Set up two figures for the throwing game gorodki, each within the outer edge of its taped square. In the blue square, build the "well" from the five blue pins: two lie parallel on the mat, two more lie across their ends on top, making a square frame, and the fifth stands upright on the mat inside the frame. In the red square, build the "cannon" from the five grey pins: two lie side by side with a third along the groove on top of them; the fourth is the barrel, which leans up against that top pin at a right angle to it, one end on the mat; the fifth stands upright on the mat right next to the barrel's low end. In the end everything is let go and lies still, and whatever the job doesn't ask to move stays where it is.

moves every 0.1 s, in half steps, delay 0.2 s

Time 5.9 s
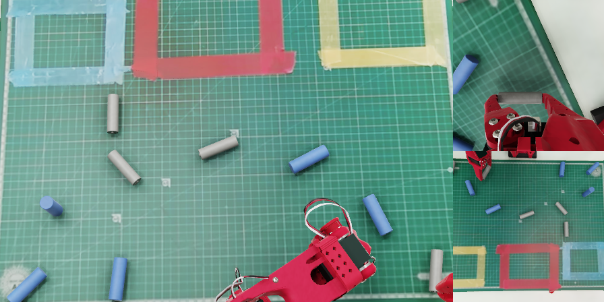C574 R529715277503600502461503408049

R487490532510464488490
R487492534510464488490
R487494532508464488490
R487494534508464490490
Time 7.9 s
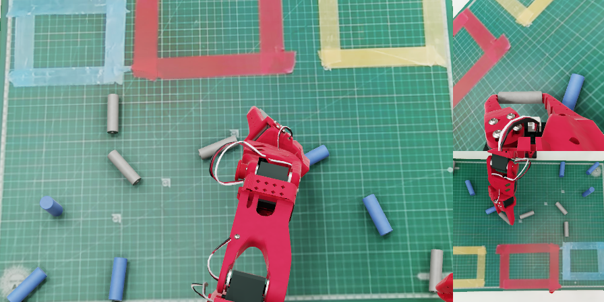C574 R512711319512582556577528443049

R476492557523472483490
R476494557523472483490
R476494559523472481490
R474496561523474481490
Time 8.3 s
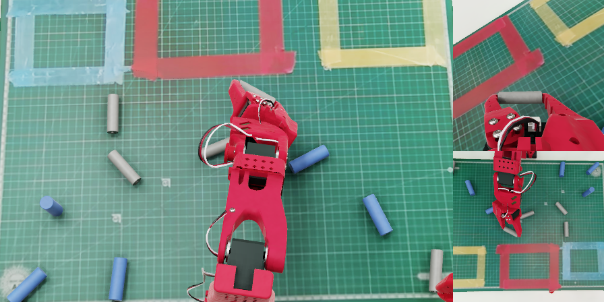C574 R508711330508572569590524464049

R472494561525474483490
R472496561527476481490
R474496559525478481490
R485494537516486489490
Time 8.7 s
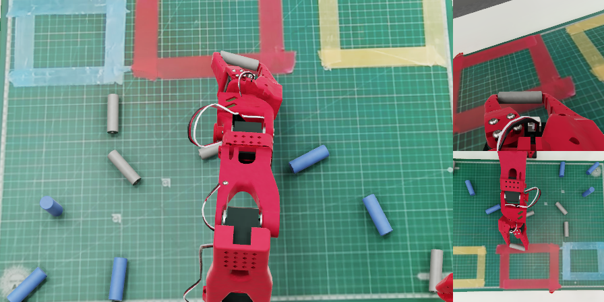C574 R503711342504560580597516484049

R487494534514490491490
R487498536514490489490
R485498531514490489490
R489494526514492491490
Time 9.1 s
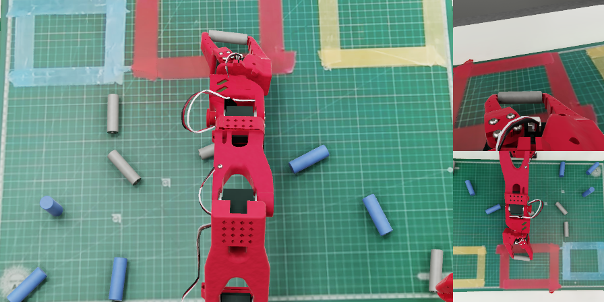C574 R499713350501552585599509494049

R491494522510494492490
R491496516508494494490
R494498514508496494490
R494502514508496494490
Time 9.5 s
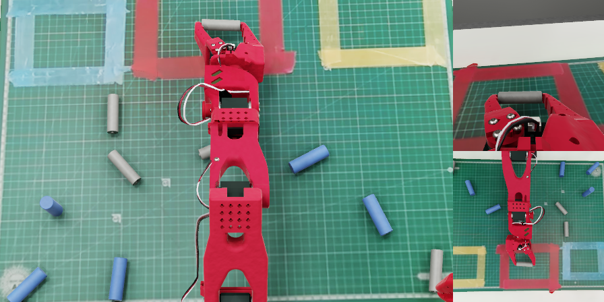C574 R498713354499547588600505499049

R493498516508496494490
R491496516508496494490
R496494510506496496490
R496494504
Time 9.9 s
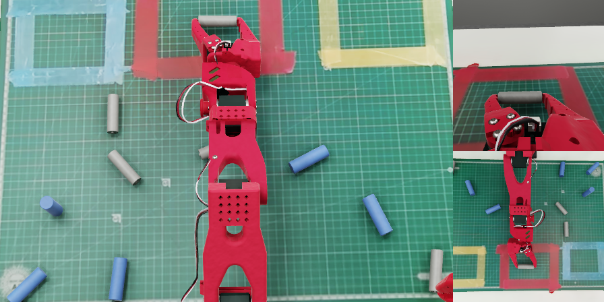C574 R497715356498543590600502501049

R498492502
R498492502
R498494502
R498494502
R498496502
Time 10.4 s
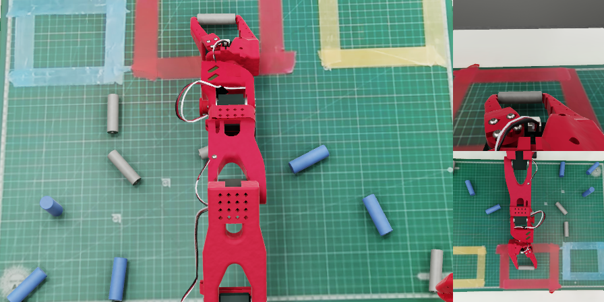C574 R497715356498543590600501502049

hold
R500496502
hold
hold
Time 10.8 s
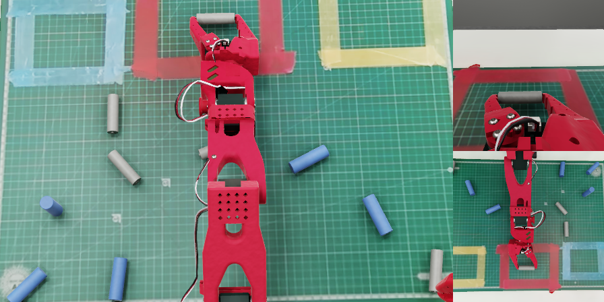C574 R496715356498543590600501502049

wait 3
R502510500496502502490
R506516500494504502490
R506516500
R506512502
R506506502
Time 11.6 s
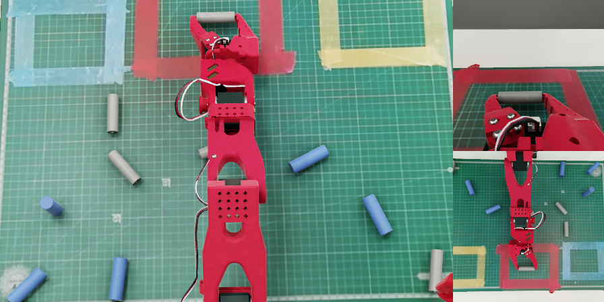C574 R496716357498544590600501502049

R506510498
R506508498
R506508500
R506504500500502502514
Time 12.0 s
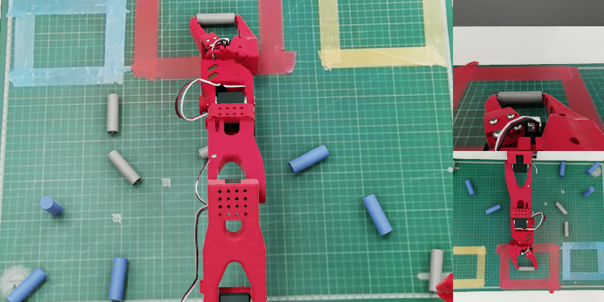C574 R496717357498545590600501502049

R506498500
R506500500500502502508
R506504498
R506504498
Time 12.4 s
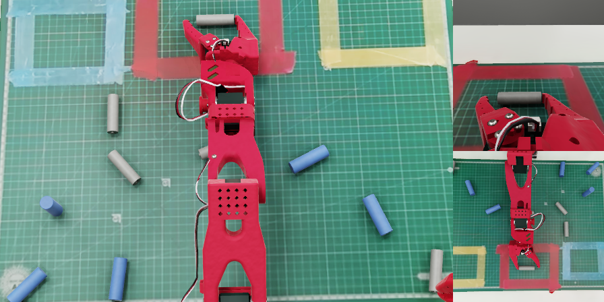C574 R496717357498544590600501502060

R506502498
R506504498
R508502498498502500500
R512500498498504500500
R510482486
R509466474500502500500
R495466474494502508500
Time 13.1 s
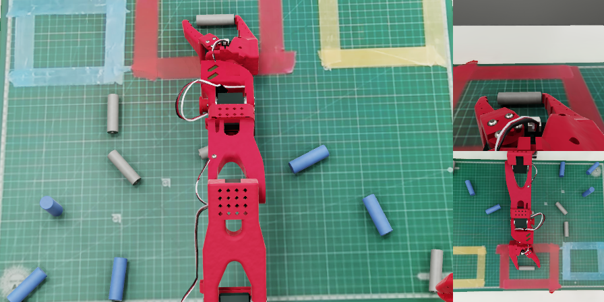C574 R496717356498545589600501502059

R483484473483502515500
R479490467477506521500
R475492461473508523500
R474496457471508523500
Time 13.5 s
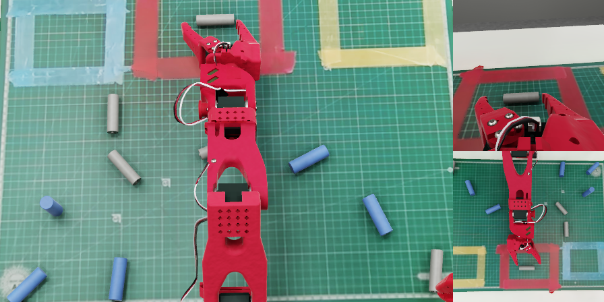C574 R496710351497551586600509498059

R476496457473510523500
R476498457471510521500
R476498457471512521500
R474500457471512519500
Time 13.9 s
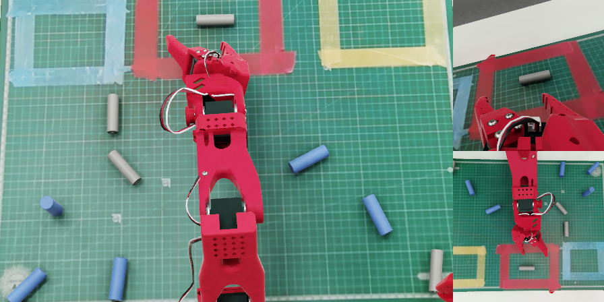C574 R491709343493566575596524488059

R476502455469512517500
R474502455469514517500
R474502453469514515500
R474498455470514513500
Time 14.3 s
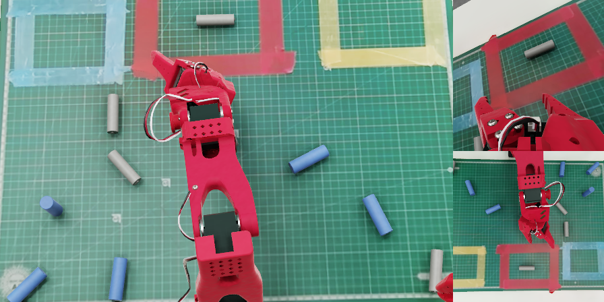C574 R486708334490578561590533472059

R473496459472516513500
R471496459472516511500
R472496457472516507500
R472498455472516505500
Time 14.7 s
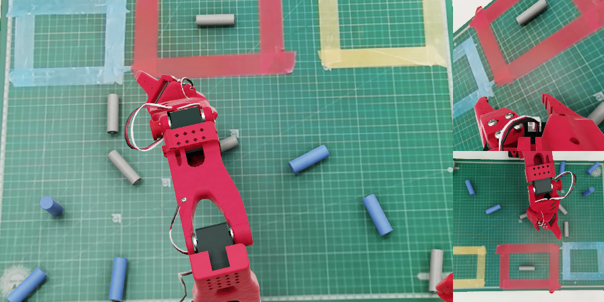C574 R481709325489590543583532454059

R474500455470516503500
R474504453468516499500
R474508453470516497500
R483504471482510497500
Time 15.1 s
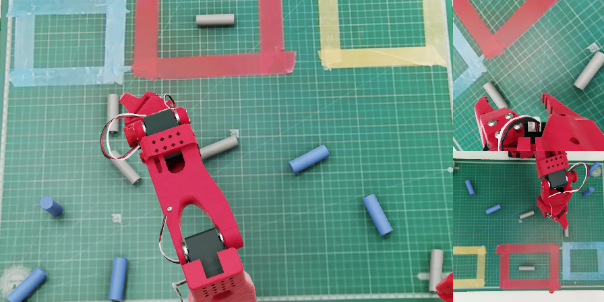C574 R475709315491597523576522439059

R485506475484508495500
R483508471482510495500
R483506471484508493500
R489504480488506496500
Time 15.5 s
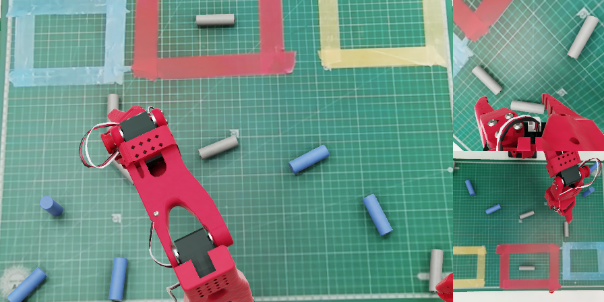C574 R471710309495599511572511431059

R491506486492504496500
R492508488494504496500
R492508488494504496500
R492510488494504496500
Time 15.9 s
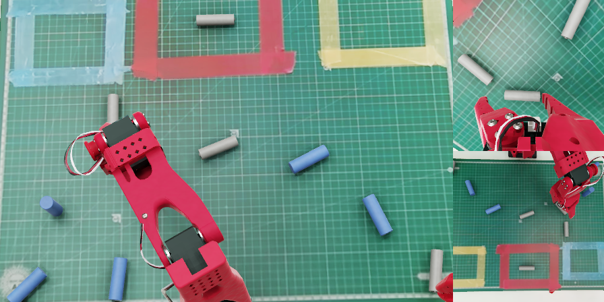C574 R470711306498600504569505428059

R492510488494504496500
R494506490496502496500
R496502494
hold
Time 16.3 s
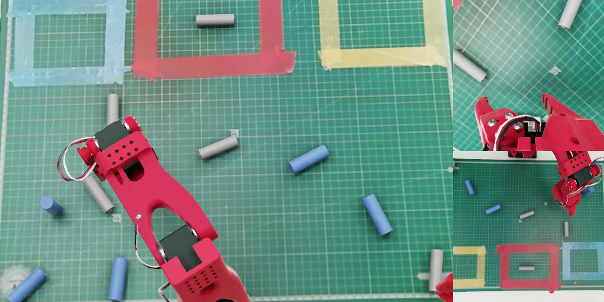C574 R468713303500600500568500427059

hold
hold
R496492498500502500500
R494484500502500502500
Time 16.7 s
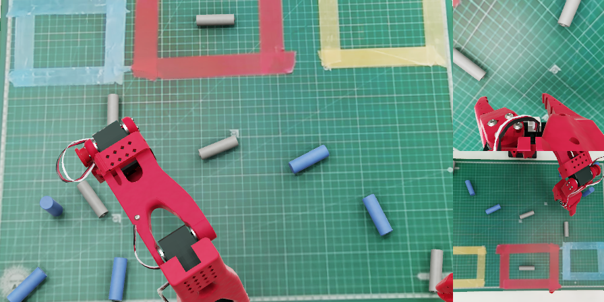C574 R468713303500600500568500427059

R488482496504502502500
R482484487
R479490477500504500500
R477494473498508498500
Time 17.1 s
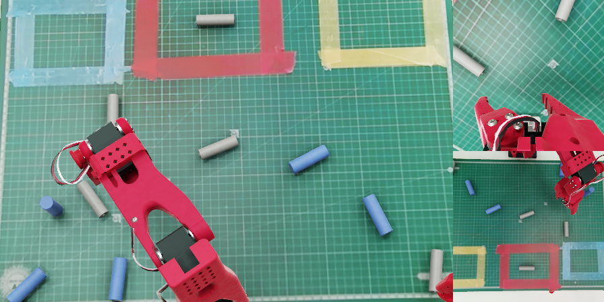C574 R466711301501600499567498426059

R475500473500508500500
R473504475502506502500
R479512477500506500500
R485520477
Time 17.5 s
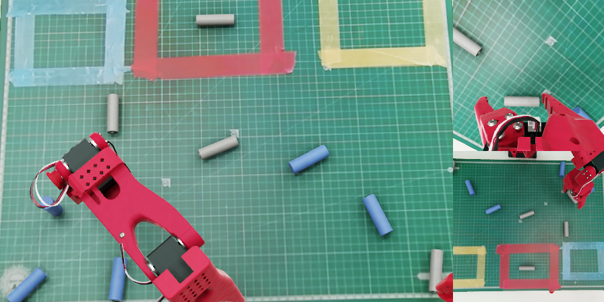C574 R461711296501600500563499422059

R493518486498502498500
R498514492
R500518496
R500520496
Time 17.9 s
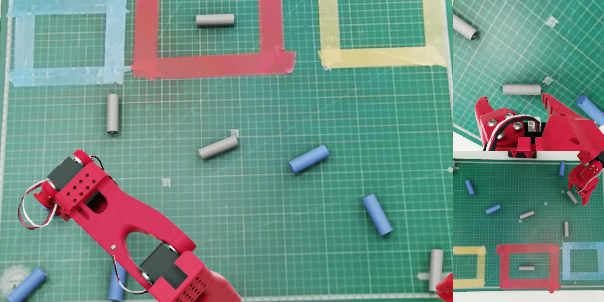C574 R458713294500600500561500421059

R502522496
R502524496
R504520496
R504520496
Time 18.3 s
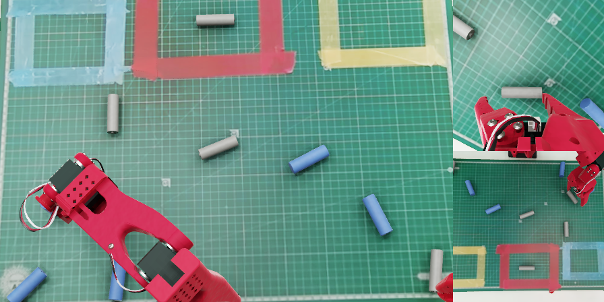C574 R458715294499600501561501421059

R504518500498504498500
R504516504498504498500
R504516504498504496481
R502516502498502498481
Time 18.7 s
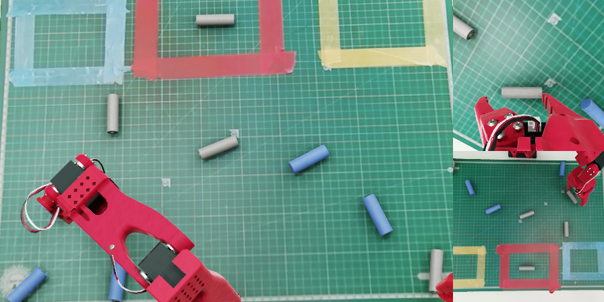C574 R458715294499600501561502421059

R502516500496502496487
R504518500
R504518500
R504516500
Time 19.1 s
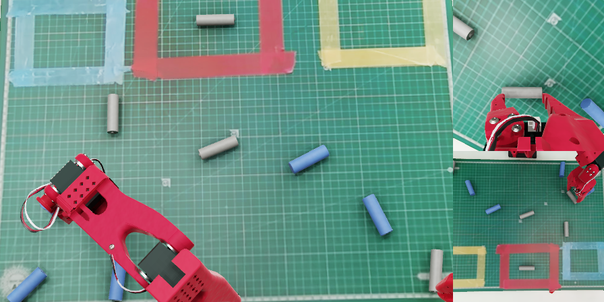C574 R458715294499600501561501421041

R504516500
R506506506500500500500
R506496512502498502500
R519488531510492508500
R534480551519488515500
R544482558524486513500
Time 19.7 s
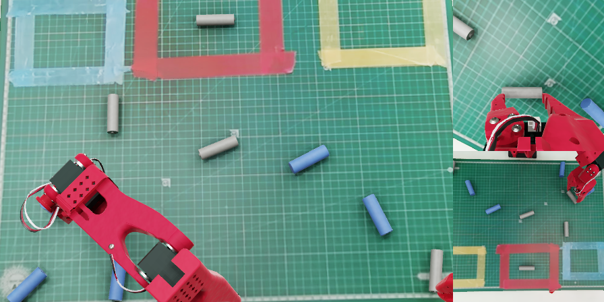C574 R459715296497600503563504422041

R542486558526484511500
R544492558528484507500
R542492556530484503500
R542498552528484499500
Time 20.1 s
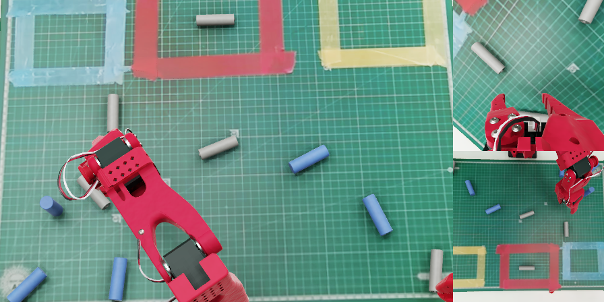C574 R467711309487597522570524433041

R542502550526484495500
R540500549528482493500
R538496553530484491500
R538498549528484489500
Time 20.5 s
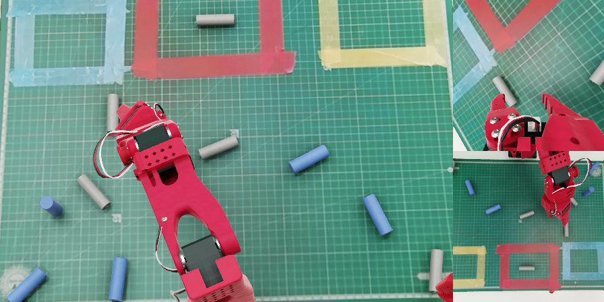C574 R474709320484589542579537451041

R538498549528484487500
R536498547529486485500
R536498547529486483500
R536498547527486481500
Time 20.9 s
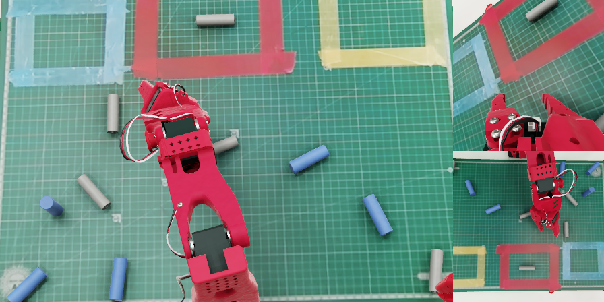C574 R481710329486581556587537468041

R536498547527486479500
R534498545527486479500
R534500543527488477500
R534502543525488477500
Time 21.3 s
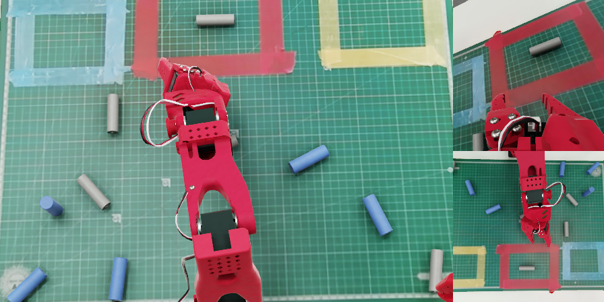C574 R487710339490571569595528485041

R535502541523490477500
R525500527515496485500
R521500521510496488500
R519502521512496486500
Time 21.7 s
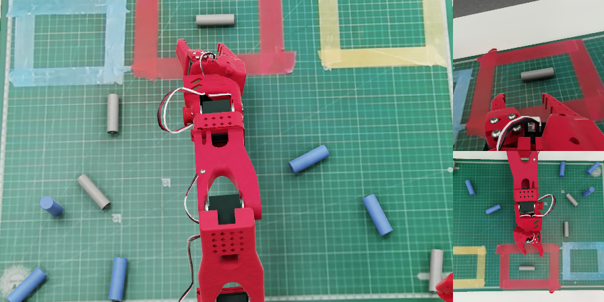C574 R492711346494562578599515495041

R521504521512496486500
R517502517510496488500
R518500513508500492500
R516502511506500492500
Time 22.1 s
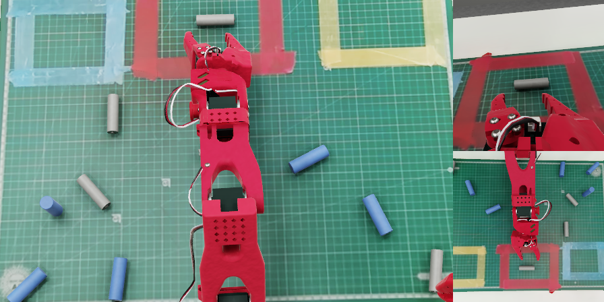C574 R494712349496557582600507500041

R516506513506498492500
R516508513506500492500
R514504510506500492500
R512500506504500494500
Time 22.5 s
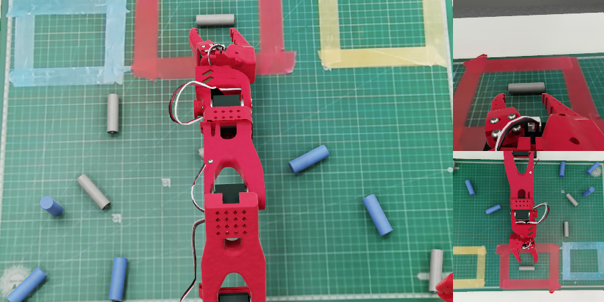C574 R495714351497555584600503502041

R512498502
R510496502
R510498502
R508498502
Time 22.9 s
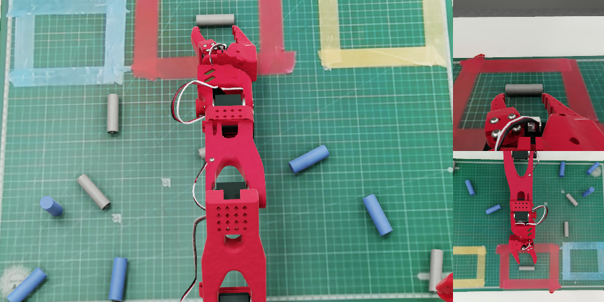C574 R496714352497553584600501502041

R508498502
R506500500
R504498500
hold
